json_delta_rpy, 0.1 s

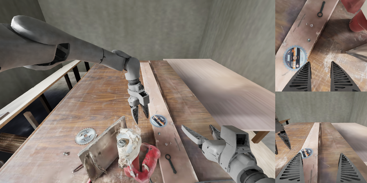R 220 -247 190, 93 3 -36, 2 -100 -3, 119. L 360 -2 98, -12 -18 -98, -52 85 -9, 65. Base. Camera -116 26 603, 84 0 -54, -1 -100 0

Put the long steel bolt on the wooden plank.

{"left": {"position": {"x": 6.2, "y": 25.9, "z": -1.3}, "rotation": {"roll": -0.9, "pitch": 1.0, "yaw": 3.8}, "grip": 0.55}}
